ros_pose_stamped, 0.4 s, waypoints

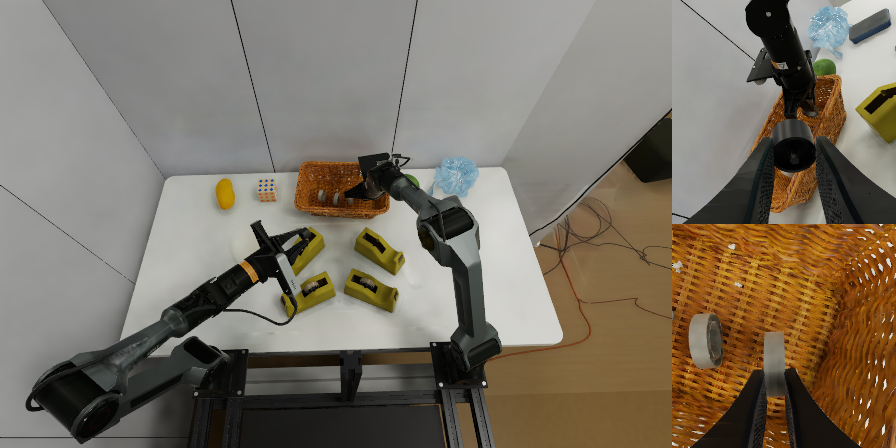R 490 -107 83, 41 9 -91, 21 -98 0, 10. L 237 81 273, 67 -71 -20, -63 -41 -67, 23. Camera -154 -1 974, 52 0 -86, -4 -100 -2
right_pose: {position: {x: 0.4900, y: -0.1070, z: 0.0834}, orientation: {x: -0.971, y: -0.106, z: -0.215, w: 0.023}}
right_gripper: {position: 0.0100}
left_pose: {position: {x: 0.2371, y: 0.0808, z: 0.2733}, orientation: {x: 0.551, y: -0.544, z: 0.633, w: 0.020}}
left_gripper: {position: 0.0232}

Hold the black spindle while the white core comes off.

right_pose: {position: {x: 0.4915, y: -0.1054, z: 0.0686}, orientation: {x: -0.971, y: -0.101, z: -0.215, w: 0.021}}
right_gripper: {position: 0.0281}
left_pose: {position: {x: 0.2365, y: 0.0836, z: 0.2720}, orientation: {x: 0.554, y: -0.544, z: 0.630, w: 0.019}}
left_gripper: {position: 0.0000}
